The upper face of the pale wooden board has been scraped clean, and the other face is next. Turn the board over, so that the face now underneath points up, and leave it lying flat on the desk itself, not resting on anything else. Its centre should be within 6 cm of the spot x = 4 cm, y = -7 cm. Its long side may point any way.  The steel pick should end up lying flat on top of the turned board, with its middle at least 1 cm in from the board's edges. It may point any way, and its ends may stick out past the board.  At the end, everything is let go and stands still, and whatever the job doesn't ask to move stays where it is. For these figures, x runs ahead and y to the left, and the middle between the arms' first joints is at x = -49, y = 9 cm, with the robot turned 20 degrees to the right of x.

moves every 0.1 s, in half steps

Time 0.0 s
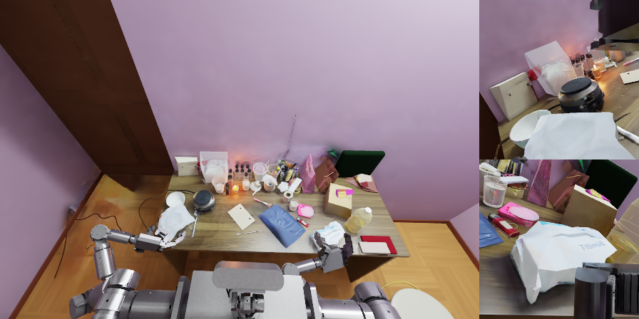C547 R612763353504538592406471516124e587760261 L396758366502534594600503497129e358745290

L510494499494490496500
L520490501488480491495
L522490501490482491500e497504476
L522488501490482491500e489498475
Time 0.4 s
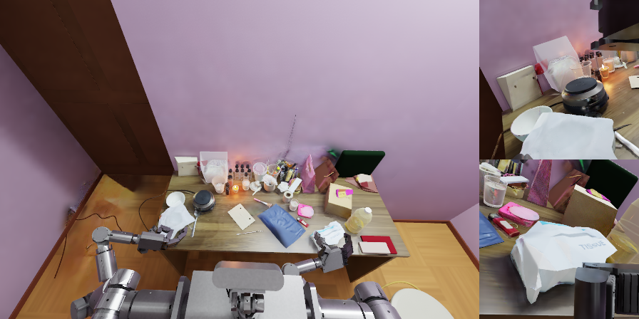C547 R612763353504538592406471516124e588760261 L400756366492541591600498509123e359746288

L520488501486480491500
L520490501490484491500
L520490503490482491500
L524490505486478491500
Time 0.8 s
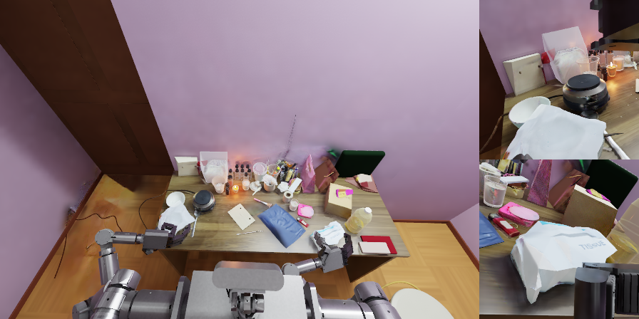C547 R612763353504538592406471516124e588760261 L405754366484552584597493523123e361748286

L522490507490482493500
L522494509492482492500
L523496511488480491500
L523496511488480491500
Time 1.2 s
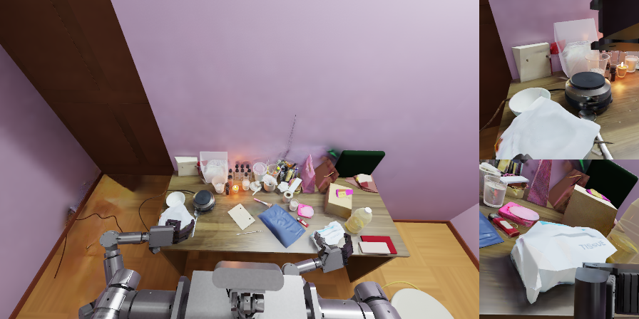C547 R612763353504538592406471516124e588760261 L409752368476561576592490537123e366751285

L523498513490482493493
L525500515490482493493
L525500517490482491500
L515500511494488494500
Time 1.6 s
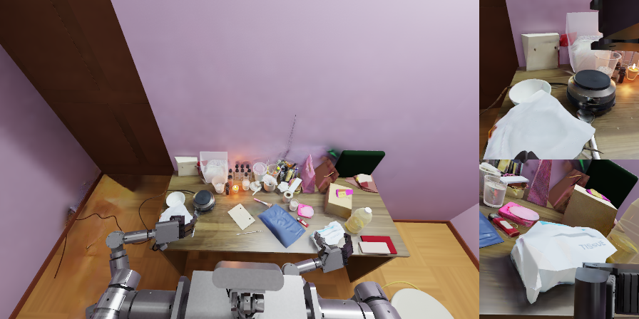C547 R612763353504538592406471516124e588760261 L414752371471568567586488550113e371753285

L513502511494490496494
L519504517492486494494
L523504519492484492500
L519504515492486494500
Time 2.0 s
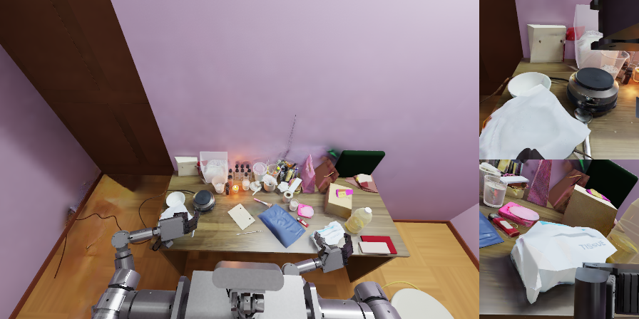C547 R612763353504538592406471516124e588760261 L418752373468574559580489558106e375755286

L517504517492488494494
L519504519492486494494
L521506519492484494500
L521506519492486494500
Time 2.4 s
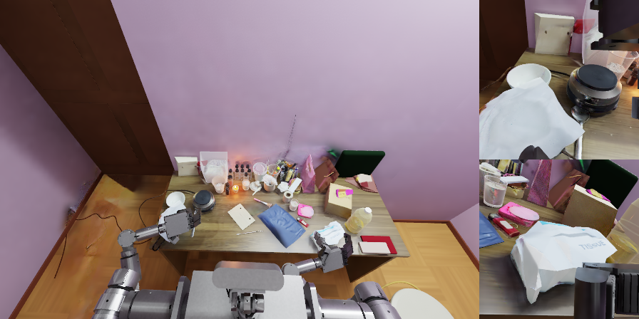C547 R612763353504538592406471516124e588760261 L422753377465579550573490567099e380756288

L521506519492486492494
L521504519492486494494
L521506517492486494500
L521506519492486494500
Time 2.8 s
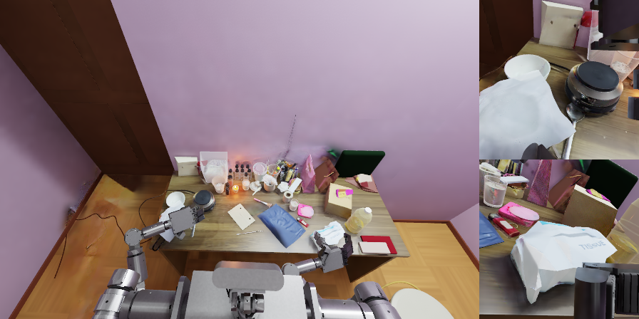C547 R612763353504538592406471516124e588760261 L427754380465584541566491575091e386757290

L523506517492488494494
L523506517494488494494
L523506515494488496500
L523506515494488496500
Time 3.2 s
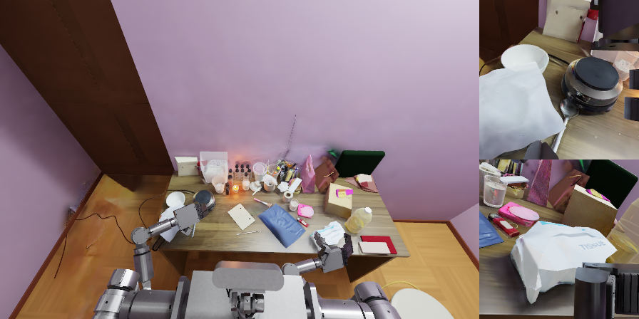C547 R612763353504538592406471516124e588760261 L432755383465588533559493581083e392757291

L513504511496494498500
L512504509496494498496
L521506511496492496500
L525508513494490496500
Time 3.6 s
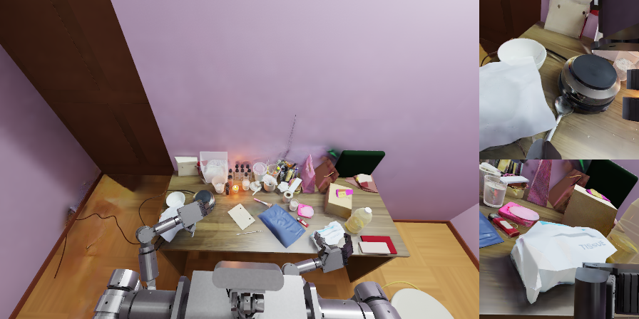C547 R612763353504538592406471516124e588760261 L436756385465590528554495584078e396758292

L525508515494490496500
L521506513496492496500
L523508511496492496500
L525508511496492496500
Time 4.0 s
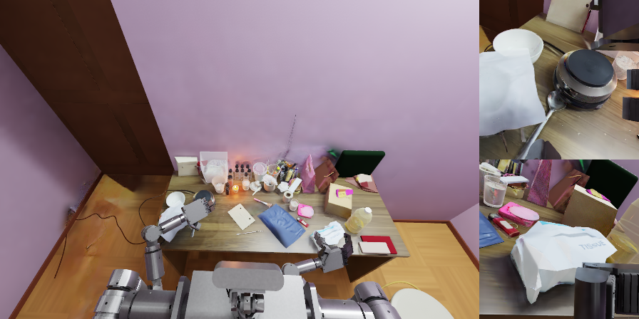C547 R612763353504538592406471516124e588760261 L441757388467592522549497587078e403757293

L524508509496492498500
L524508509496492498500
L527508511496494498500
L527508511496494496500
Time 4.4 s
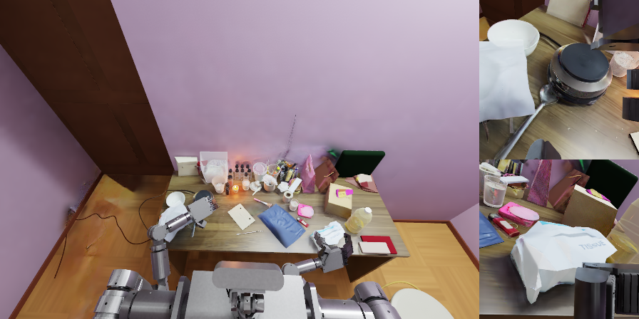C547 R612763353504538592406471516124e588760261 L446759390468593517544499590079e409757293

L525508511496492496500
L516506507496494498500
L518506505
L522508507498496500500
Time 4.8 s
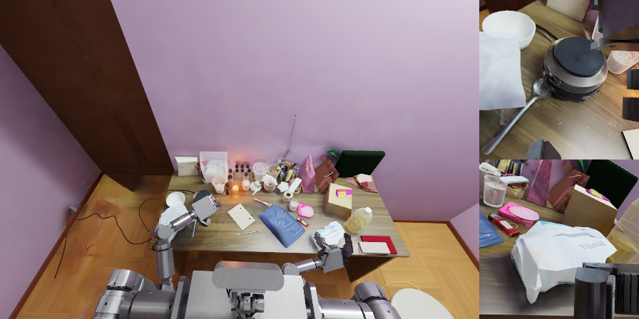C547 R612763353504538592406471516124e588760261 L451760391469594513541500591079e414756293

L526510507496494498500
L526510507
L526508507498496498500
L526508507498496498500
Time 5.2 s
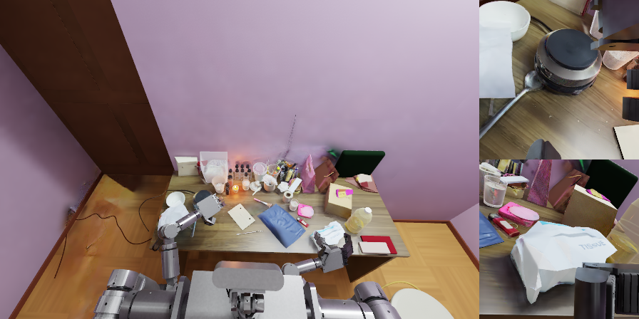C547 R612763353504538592406471516124e588760261 L456761393470595510538502592079e419755293

L526508507498496498500
L522508505498496500500
L522508505498496500500
L524510507498496498500
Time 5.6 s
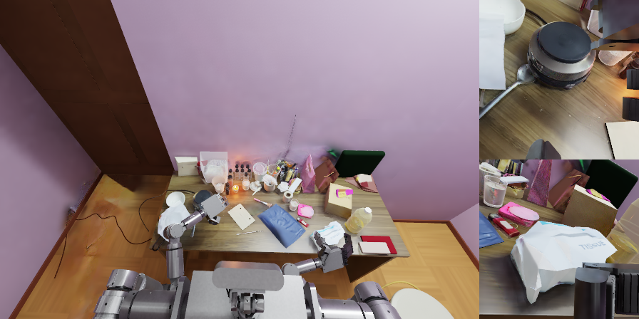C547 R612763353504538592406471516124e588760261 L462763394471595508536503593079e424753292

L526510507496496498500
L526508505496496500500
L526508507498496500500
L526508507498496498500
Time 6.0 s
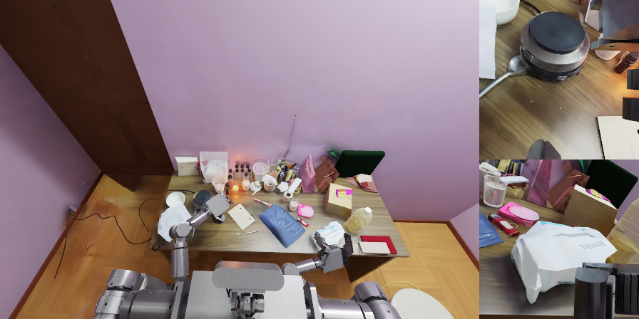C547 R612763353504538592406471516124e588760261 L467764395472596505533505594079e429751292

L526510505498496498500
L524508505498496500500
L524508505498496500500
L524510505498496498500
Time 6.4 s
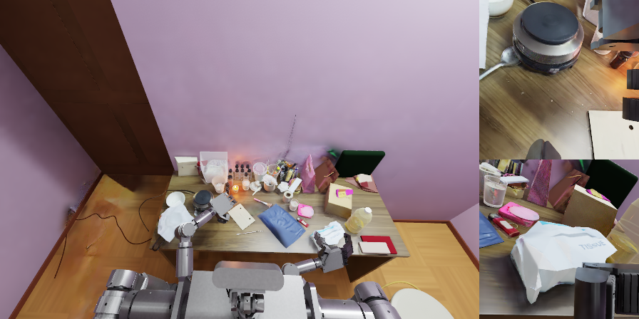C547 R612763353504538592406471516124e588760261 L473765396473596502530506595079e433749292

L526508507498496498500
L526508507498496500500
L526508507498496500500
L526510505498496498500
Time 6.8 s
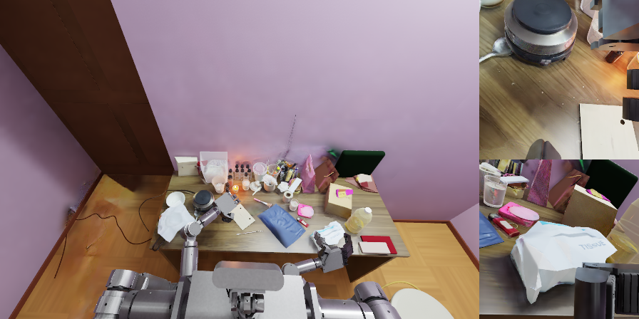C547 R612763353504538592406471516124e588760261 L478767398475597500528508596079e438747292

L526508505498496498500
L524508505498496500500
L524508505498496500500
L524508507496496498500
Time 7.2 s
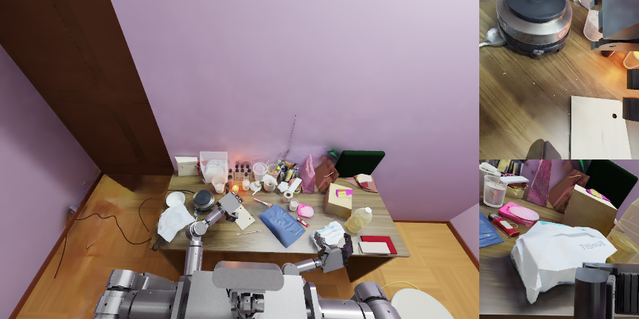C547 R612763353504538592406471516124e588760261 L484768399476597497525509596079e442744292

L526508507
L526508507498496500500
L526508505
L526508505498496498500e504494506
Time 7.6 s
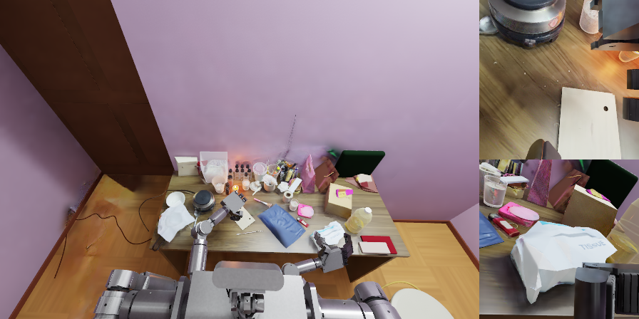C547 R612763353504538592406471516124e588760261 L490770400478597494522511597079e445742292

L526508505e501496510
L522506507498496500500
L520508505
L520506505498498500500
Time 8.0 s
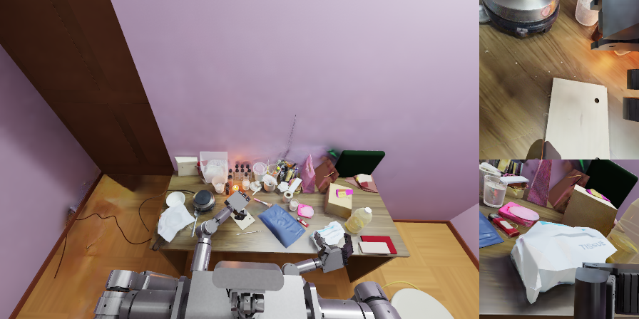C547 R612763353504538592406471516124e588760261 L494771401479597492520512597079e446740294

L518506503
L516504503500498500500e494500508
L514506503500496500500e490502508
L510506503
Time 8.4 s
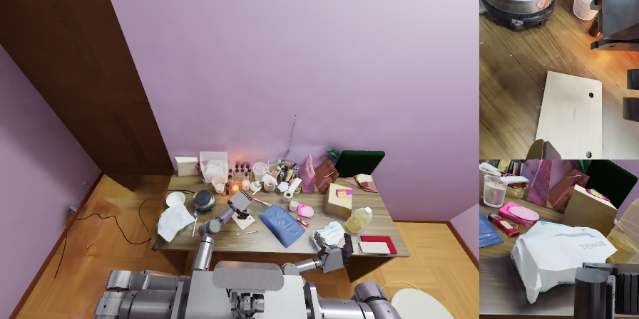C547 R612763353504538592406471516124e588760261 L498772402480598491518513597079e447739295

L510506501498498500500
L510504501
L510502503
L508504502e492502508
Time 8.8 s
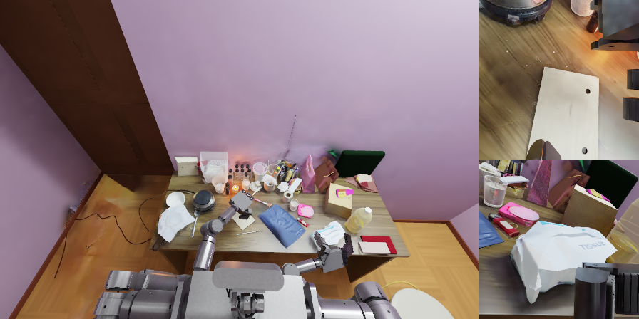C547 R612763353504538592406471516124e588760261 L500772402481598489518514597079e447738296

L508504502e490504508
L504504502500498502500
L506504502
L506504500
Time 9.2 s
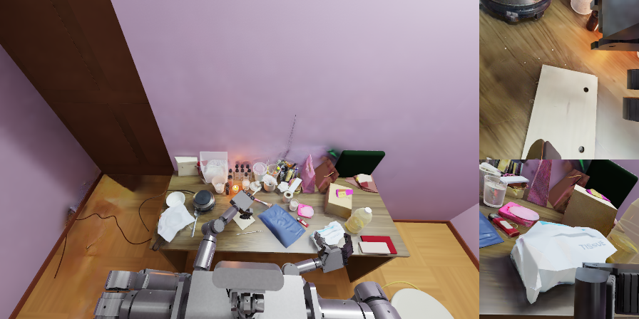C547 R612763353504538592406471516124e588760261 L501773403481597489517515597079e447738298

L504504500
L504502502e490504508
L504502500e488504509
L502504502
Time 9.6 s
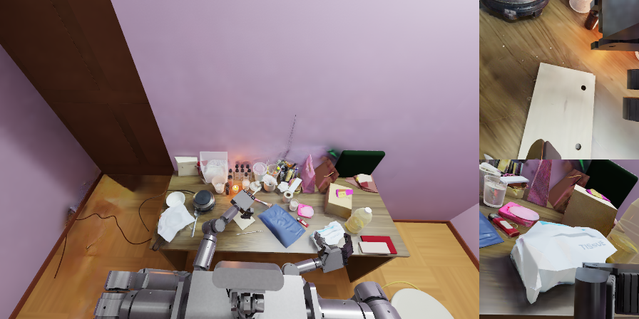C547 R612763353504538592406471516124e588760261 L503773403481598489517515598079e446738299

L504504500500500500500
L504502500
L504504502
L504504502500498502500
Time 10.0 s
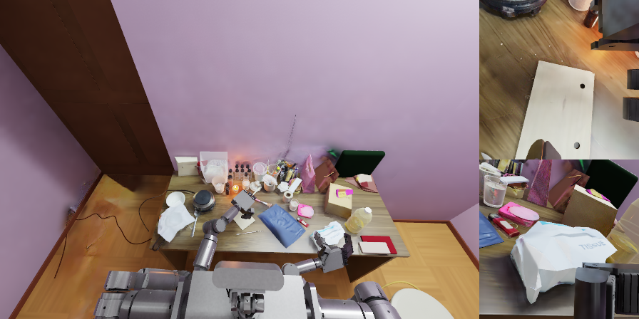C547 R612763353504538592406471516124e588760261 L503773403481598488516515598079e446738299

L504502500
L504502500e492502506
L504504500e489504511
hold
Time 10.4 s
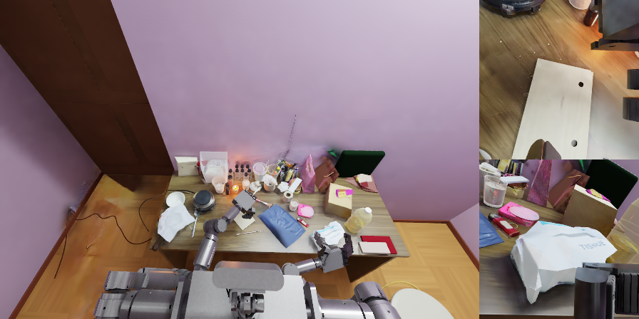C547 R612763353504538592406471516124e588760261 L505773403482598488516515598079e445738300

hold
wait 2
L500514498
L502524498
L502528498500498502500
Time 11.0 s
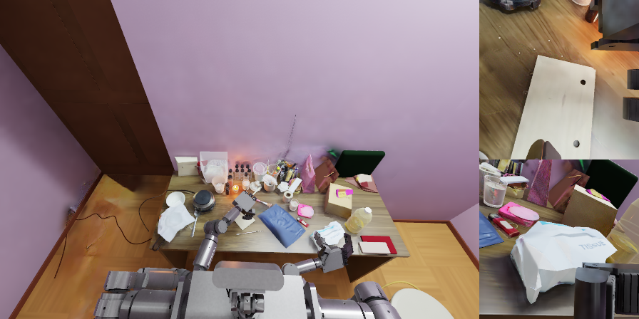C547 R612763353504538592406471516124e588760261 L505776403481598488515515598079e444739300

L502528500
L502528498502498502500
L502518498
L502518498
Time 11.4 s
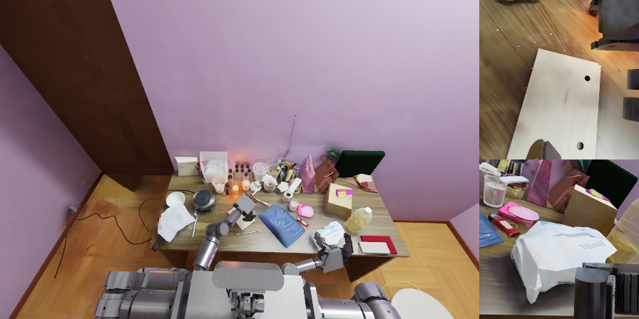C547 R612763353504538592406471516124e588760261 L505781403481597489514514598079e443739300

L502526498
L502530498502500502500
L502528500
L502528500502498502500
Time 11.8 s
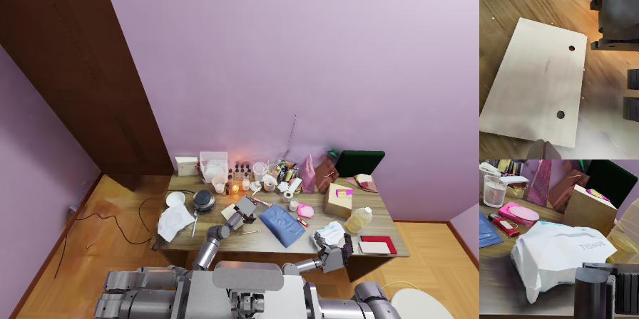C547 R612763353504538592406471516124e588760261 L506787402479597490513513598079e441740302

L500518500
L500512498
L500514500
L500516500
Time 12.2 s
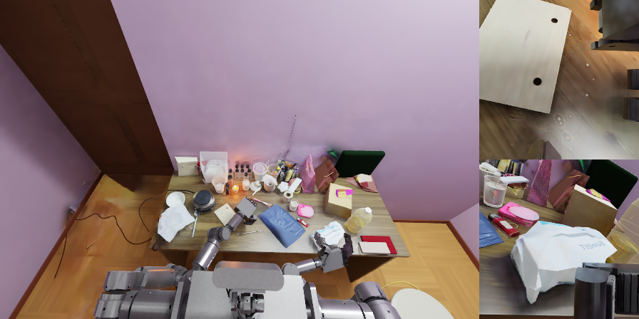C547 R612763353504538592406471516124e588760261 L506791402479597490513513598079e439741303

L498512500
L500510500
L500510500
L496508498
